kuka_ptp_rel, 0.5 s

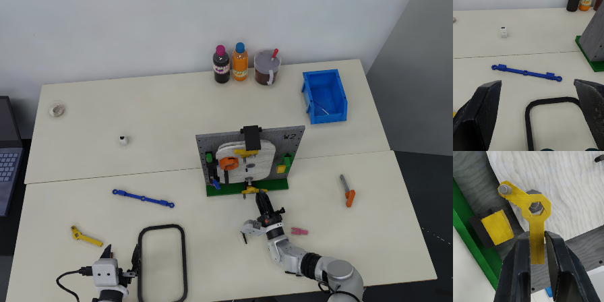R joints -51 -37 86 17 13 12 -58, 396 -81 72, 96 25 11, 0 -41 91, 12. L joints 31 51 50 -44 -73 43 2, 251 278 180, 94 -8 -33, -8 -100 1, 61. Camera 79 22 1017, 44 -2 -90, -8 -100 -2

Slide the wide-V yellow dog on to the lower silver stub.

R: PTP_REL {A1 -0.43, A2 1.13, A3 -0.14, A4 3.28, A5 -0.24, A6 -2.23, A7 1.04}
R: GRIP(0.0)
L: GRIP(62.1)
